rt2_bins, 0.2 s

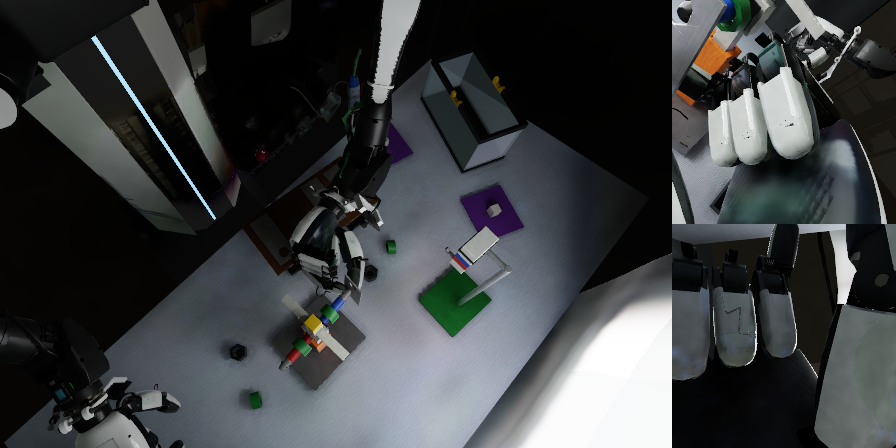R 411 -292 74, 35 69 -63, -89 45 0, 42, tips 39 101 69, 40 35 75, 23 74 8, 39 72 -5, 53 72 -17. L 437 71 133, 81 -19 -56, -19 -98 5, 1, tips 32 -87 67, 31 -58 69, 19 -74 9, 32 -73 -5, 47 -73 -20. Camera 541 -50 857, -27 23 -93, 65 76 0

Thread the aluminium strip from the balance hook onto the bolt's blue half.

0 128 128 128 128 128 128 127 128 128 128 128 128 128 128 128 128 128 128 128 128 128 128 129 123 129 128 128 128 255 128 128 128 128 128 128 128 128 128 128 128 128 128 128 128
